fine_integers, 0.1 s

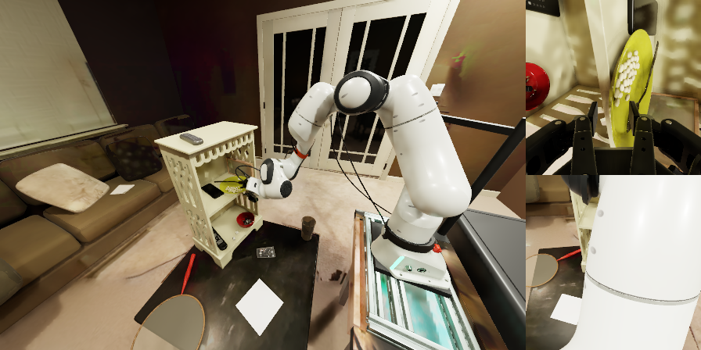R 703 -65 419, 83 -30 -48, 44 -18 88, 40. Camera 255 553 967, 40 -76 -51, -90 -44 -4
70253,-6484,41925,17789,12204,7437,3986

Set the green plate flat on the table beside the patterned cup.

70399,-6512,41543,17872,12474,7236,0
